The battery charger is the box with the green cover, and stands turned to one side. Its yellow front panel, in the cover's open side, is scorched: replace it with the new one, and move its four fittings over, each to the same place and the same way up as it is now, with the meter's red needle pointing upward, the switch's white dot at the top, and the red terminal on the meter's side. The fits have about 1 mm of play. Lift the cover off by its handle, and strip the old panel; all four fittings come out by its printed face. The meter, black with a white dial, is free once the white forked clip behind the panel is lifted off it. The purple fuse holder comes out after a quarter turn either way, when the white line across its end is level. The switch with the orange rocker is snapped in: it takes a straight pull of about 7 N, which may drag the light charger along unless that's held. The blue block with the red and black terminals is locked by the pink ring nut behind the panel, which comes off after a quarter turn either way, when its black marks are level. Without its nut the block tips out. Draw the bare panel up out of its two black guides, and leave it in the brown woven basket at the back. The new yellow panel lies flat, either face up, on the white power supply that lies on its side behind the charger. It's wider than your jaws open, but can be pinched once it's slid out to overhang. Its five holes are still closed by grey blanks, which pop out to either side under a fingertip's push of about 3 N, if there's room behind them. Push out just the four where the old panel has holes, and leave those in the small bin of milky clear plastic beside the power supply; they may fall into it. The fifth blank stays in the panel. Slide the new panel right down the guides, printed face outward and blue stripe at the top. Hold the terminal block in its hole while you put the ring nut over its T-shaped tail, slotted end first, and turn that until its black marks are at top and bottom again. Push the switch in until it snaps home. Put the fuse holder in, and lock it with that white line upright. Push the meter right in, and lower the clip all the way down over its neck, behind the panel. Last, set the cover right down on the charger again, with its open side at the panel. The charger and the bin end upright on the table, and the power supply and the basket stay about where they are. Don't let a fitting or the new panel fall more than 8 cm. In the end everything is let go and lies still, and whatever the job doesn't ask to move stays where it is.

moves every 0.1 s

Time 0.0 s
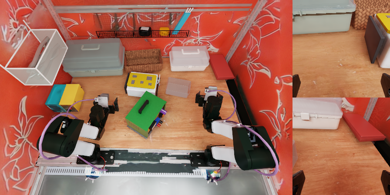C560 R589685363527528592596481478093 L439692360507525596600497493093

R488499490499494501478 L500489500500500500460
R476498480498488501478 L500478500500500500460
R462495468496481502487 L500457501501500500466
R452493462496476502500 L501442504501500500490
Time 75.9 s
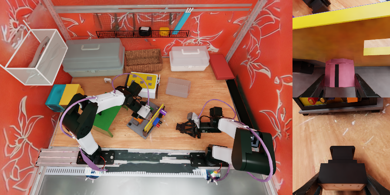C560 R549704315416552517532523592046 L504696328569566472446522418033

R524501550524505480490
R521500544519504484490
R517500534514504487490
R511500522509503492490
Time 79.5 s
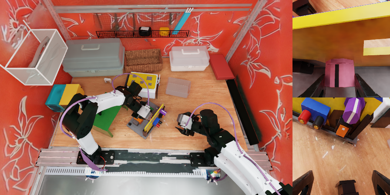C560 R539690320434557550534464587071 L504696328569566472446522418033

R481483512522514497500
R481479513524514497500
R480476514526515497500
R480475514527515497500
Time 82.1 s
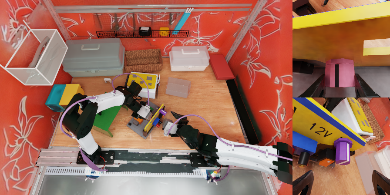C560 R526682323450537578541430559071 L504696328569566472446522418033

hold
hold
R496502502500498500482
R492503504500497501482
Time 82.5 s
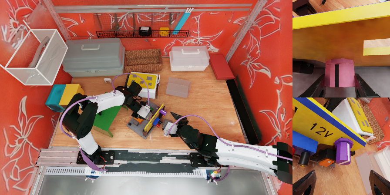C560 R526682323450536578541430559059 L504696328569566472446522418033

R490504507500498501489
R489505509500498502500
R487499512501498503500
R485492514502498505500
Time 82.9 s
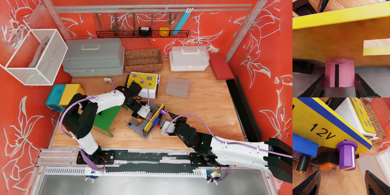C560 R524685325450537579540430559054 L504696328569566472446522418033

R484489514502497505500
R484490513502497505500
R484490514502497505500
R483489514502497505500
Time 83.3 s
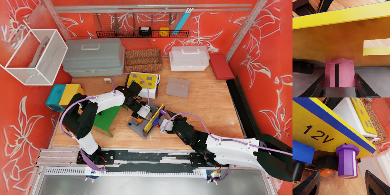C560 R523687329451537579540430558054 L504696328569566472446522418033

R484487511502497505500
R486484508502497505500
R491486505502499504500
R496491504502501502500
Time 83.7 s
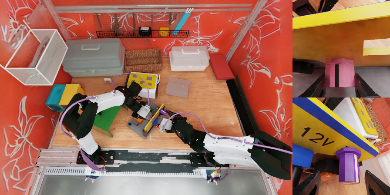C560 R522688330450537578540430558054 L504696328569566472446522418033

R497492504
R497493504
R496493504
R496494504
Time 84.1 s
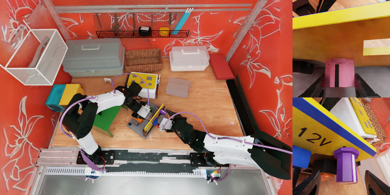C560 R522687330451536579541429558054 L504696328569566472446522418033

R496494504
R496494503
R496494503
R496494503
R496494503
R496494503
R496494503
R496494503
R496494503
R491489504501498503500
R487484506501497505500
R487484505501497505500
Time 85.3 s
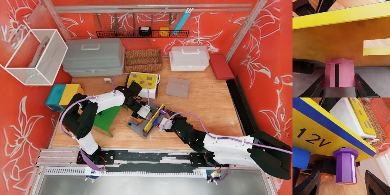C560 R522687330450535579541429557054 L504696328569566472446522418033

R487485505500497505500
R493490504501499502500
R498496503500501500500
R499497503
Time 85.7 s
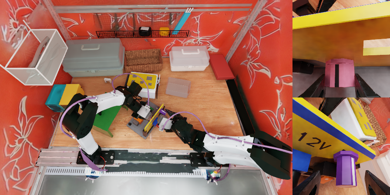C560 R521687330450535579541430558054 L504696328569566472446522418033

R499497503
R498497502
R498497502
R498497502
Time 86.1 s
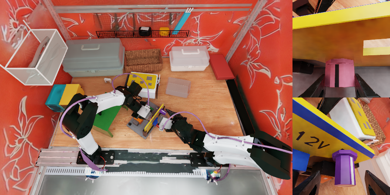C560 R522686330450535579542429557054 L504696328569566472446522418033

R498497503
R498497502
R497497502
R497497502
R498497502
R498497502
R498497502
R498497502
R498497502500500501460
R498497502500500501460
R497497502500500501461
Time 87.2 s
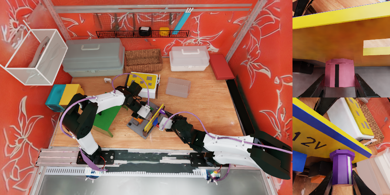C560 R522686331451534580543429556021 L504696328569566472446521418033

R496499501499499500479
R496499500499499500479
R496499500499499500479
R495495501489497509490
R494490502479496518490
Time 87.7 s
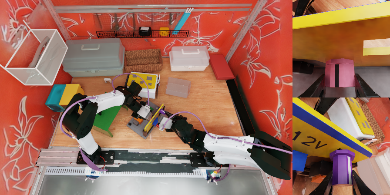C560 R522686331450536579544432558021 L504696328569566472446521418033

R493490501470496524490
R491491498465496528490
R490493496463496530490
R490493495462496531490
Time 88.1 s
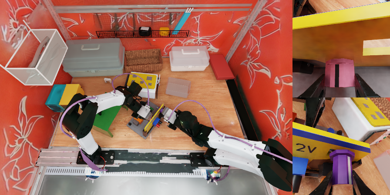C560 R522686331440545566555463575021 L504696328569566472446521418033

R490494494462497530490
R490495494461497530490
R490492495462497530490
R489490496463496531490
